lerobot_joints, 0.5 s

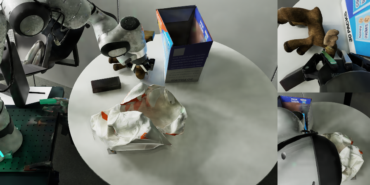R joints 28 24 4 -121 15 159 118, 537 339 33, 13 22 -97, 98 -20 9, 53. Camera 548 -777 1179, -1 65 -76, 100 3 1
{"j1.pos": 27.6, "j2.pos": 23.9, "j3.pos": 3.7, "j4.pos": -121.2, "j5.pos": 15.2, "j6.pos": 158.6, "j7.pos": 117.8, "grip.pos": 61}

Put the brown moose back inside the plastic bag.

{"j1.pos": 28.0, "j2.pos": 23.5, "j3.pos": 3.1, "j4.pos": -121.2, "j5.pos": 14.7, "j6.pos": 157.6, "j7.pos": 118.3, "grip.pos": 0}
